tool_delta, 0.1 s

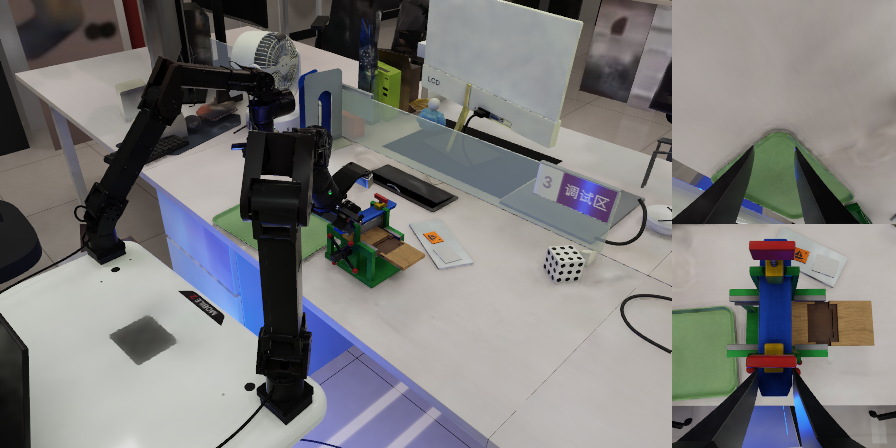R 13 619 925, 34 88 32, 67 1 -74, 34. L -187 691 1292, 0 100 -1, 99 0 10, 40. Camera 754, 0 55 83, 100 0 0

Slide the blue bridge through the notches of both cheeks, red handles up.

R500500500500500500513 L500500500500500500501
